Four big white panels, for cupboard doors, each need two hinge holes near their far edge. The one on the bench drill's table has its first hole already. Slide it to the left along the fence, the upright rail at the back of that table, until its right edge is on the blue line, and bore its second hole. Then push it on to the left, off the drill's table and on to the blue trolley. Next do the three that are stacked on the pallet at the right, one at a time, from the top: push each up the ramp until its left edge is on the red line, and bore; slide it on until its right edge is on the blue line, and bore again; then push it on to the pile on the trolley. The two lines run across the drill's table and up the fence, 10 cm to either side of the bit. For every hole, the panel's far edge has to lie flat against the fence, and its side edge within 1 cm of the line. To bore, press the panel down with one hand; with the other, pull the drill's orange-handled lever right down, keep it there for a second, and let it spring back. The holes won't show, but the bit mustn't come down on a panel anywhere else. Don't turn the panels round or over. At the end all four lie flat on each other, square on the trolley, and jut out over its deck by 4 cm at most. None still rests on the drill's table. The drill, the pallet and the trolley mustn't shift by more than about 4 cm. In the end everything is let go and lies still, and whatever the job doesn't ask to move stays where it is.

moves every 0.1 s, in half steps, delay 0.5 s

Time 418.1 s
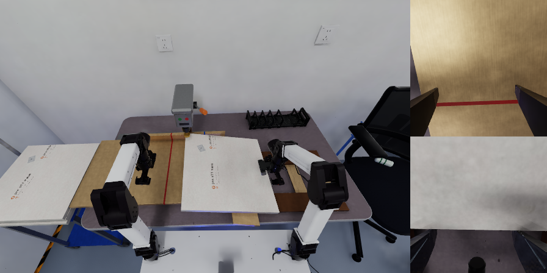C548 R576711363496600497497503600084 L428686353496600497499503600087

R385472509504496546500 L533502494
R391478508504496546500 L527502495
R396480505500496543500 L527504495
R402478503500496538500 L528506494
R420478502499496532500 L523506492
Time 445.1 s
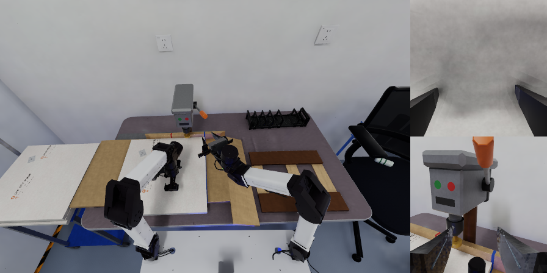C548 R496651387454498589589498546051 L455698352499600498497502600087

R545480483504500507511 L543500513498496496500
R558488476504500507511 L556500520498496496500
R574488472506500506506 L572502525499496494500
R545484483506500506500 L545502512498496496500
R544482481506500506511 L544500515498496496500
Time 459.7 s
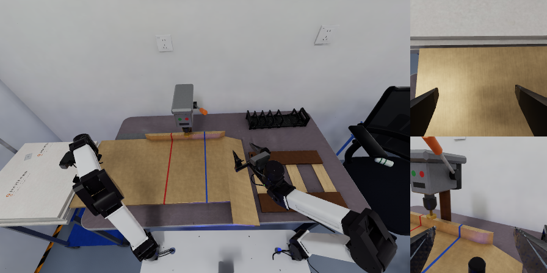C548 R533654371454498589589499546087 L351683353449586494494504600087

R504480498506500503500
R504478500507500505500
R504478500507502505500
R504480498506502503500
R504480498505500504500
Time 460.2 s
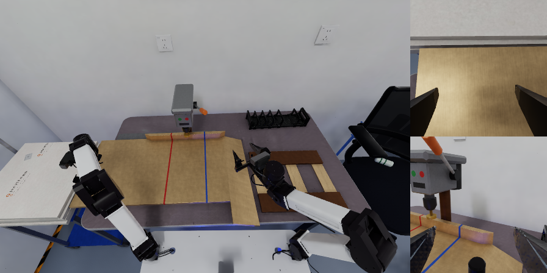C548 R533654371454498589589499546087 L351683353449586494494504600087

R504480498505500504500
R504480498506502503500
R504480498506502503500
R504478498506500503500
R504478500506500506500
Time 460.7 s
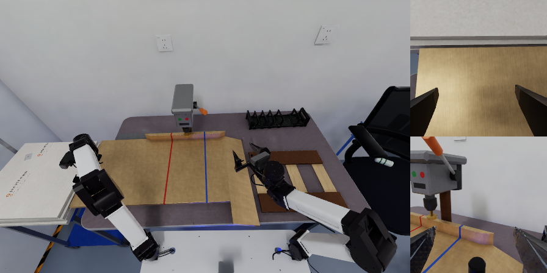C548 R533654371454498589589499546087 L351683353449586494494504600087

R504480500506502506500
R504478498506502503500
R504478498506500503500
R504478500506500503500
R504480500505502504500
R504480498505502504500
R504480498506500503500
R505480497507502505500
R506478499507502505500
R504478498506500503500
R504480498505500504500
R504480500505502504500
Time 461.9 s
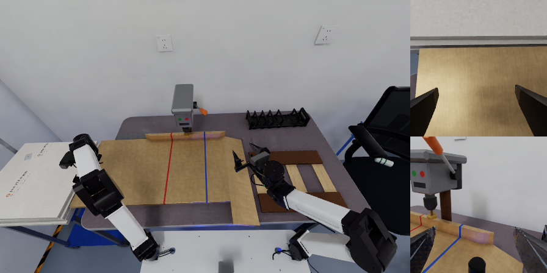C548 R532654371454498589589499546087 L351683353449586494494504600087

R504480500506502503500
R504480500506502503500
R504480498506500503500
R504480498506500506500
R504478498506502506500
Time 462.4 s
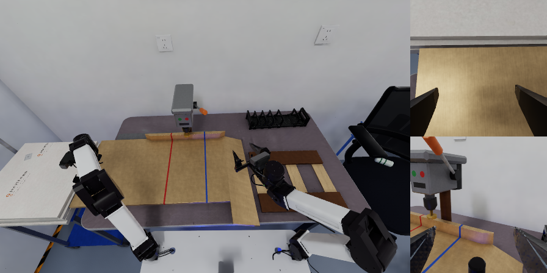C548 R533654371454498589589499546087 L351683353449586494494504600087

R506478499506502503500
R504480498506500503500
R504480500506500503500
R506480499506502506500
R504480498506502506500
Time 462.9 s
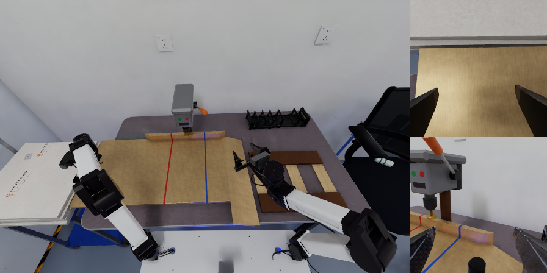C548 R533654371454498589589499546087 L351683353449586494494504600087

done
